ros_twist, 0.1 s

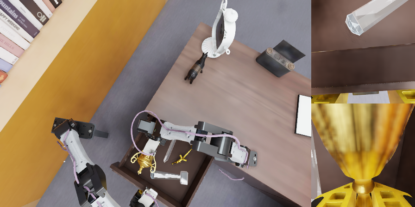R 18 -7 -72, -20 9 -98, 28 96 3, 16. L -264 -5 -71, 39 -17 -90, -43 -90 -2, 43. Camera -20 -16 958, 22 4 -98, 16 -99 0

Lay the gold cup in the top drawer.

right_twist: {linear: {x: 0.048, y: -0.011, z: -0.095}, angular: {x: -0.18, y: -0.32, z: -0.07}}
right_gripper: {position: 0.000}
left_twist: {linear: {x: 0.000, y: 0.000, z: 0.000}, angular: {x: 0.00, y: 0.00, z: 0.00}}
left_gripper: {position: 0.044}
